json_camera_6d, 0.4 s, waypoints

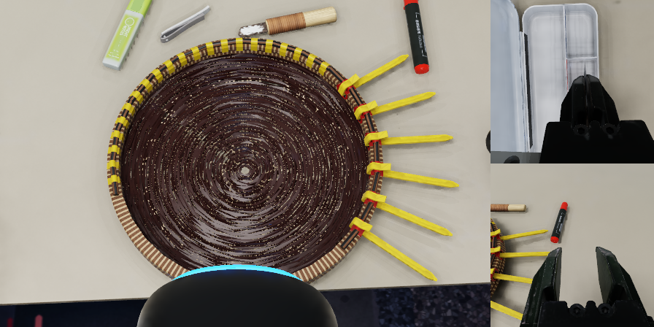R 291 -71 792, -23 -72 66, 97 -23 9, 31. L -359 33 853, 3 -23 97, 100 3 -3, 2. Camera 864, -1 -36 -93
{"right": {"position": [0.291, -0.071, 0.792], "rotation": [-0.087, -0.661, -0.746, 0.970, -0.225, 0.086], "gripper": 0.031}, "left": {"position": [-0.359, 0.033, 0.853], "rotation": [0.019, -0.972, -0.235, 0.999, 0.025, -0.025], "gripper": 0.002}}

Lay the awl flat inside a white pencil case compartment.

{"right": {"position": [0.291, -0.071, 0.792], "rotation": [-0.087, -0.659, -0.747, 0.972, -0.221, 0.083], "gripper": 0.032}, "left": {"position": [-0.357, 0.044, 0.879], "rotation": [0.007, -0.973, -0.232, 0.999, 0.015, -0.030], "gripper": 0.000}}
